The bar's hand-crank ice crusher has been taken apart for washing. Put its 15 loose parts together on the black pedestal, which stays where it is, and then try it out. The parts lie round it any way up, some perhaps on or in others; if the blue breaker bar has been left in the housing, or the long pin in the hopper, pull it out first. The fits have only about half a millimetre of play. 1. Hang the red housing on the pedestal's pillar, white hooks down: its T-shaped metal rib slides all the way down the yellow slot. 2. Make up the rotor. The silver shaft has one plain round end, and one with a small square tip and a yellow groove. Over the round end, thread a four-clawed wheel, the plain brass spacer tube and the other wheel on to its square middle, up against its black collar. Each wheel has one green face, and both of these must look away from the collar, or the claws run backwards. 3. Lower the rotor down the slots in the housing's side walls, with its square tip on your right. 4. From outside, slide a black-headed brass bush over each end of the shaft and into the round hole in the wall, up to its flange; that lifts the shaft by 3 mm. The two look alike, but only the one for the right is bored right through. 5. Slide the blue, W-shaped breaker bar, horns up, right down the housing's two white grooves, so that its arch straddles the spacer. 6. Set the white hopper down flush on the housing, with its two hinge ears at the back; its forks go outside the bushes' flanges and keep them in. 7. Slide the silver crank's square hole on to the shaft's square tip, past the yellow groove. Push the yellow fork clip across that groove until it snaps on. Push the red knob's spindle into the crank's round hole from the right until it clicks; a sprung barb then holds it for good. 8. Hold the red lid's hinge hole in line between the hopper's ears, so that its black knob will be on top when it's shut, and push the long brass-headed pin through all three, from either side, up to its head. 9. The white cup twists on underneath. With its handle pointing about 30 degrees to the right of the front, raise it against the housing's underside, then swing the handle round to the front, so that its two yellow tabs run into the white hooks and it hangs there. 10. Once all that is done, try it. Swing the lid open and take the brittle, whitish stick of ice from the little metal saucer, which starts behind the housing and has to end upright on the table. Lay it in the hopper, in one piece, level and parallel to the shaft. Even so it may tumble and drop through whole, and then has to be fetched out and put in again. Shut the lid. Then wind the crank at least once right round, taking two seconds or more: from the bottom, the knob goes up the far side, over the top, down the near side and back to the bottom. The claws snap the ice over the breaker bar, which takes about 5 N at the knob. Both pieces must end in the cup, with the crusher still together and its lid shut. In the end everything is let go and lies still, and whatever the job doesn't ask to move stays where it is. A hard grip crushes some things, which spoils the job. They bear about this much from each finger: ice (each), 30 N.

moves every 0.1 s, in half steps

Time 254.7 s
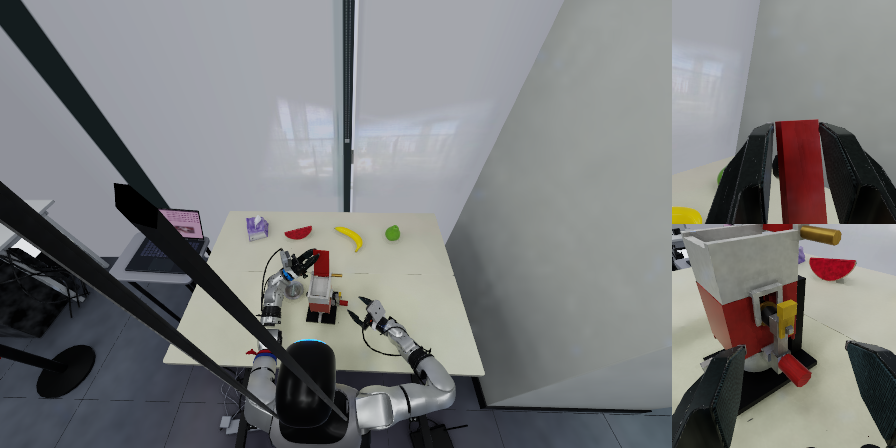C548 R510716350426511567567500574060e563695282 L482680380581461544540481410026e443704315

hold
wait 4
L482510495496504496500
L463520490492506492500
L439522487492504492500
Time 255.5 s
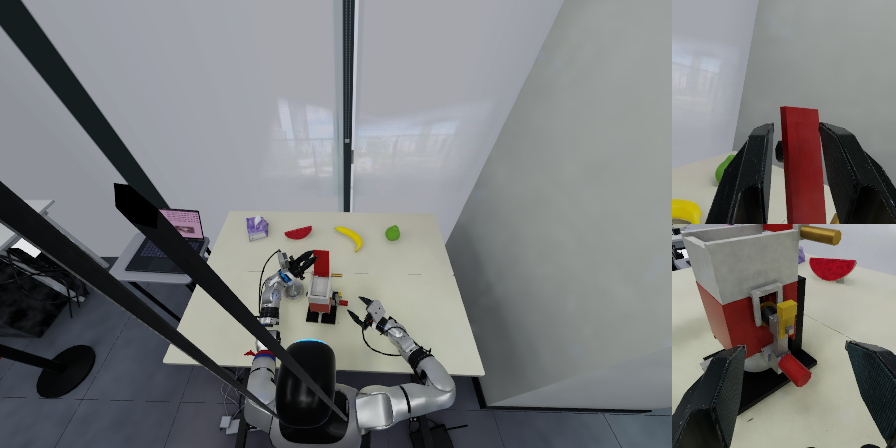C548 R510716350426511567567500574060e563695282 L479683379581461543538479410026e441705314

L427518485496502492500
L446504490484494497500
L468498497468484497500
L480494499452476504500
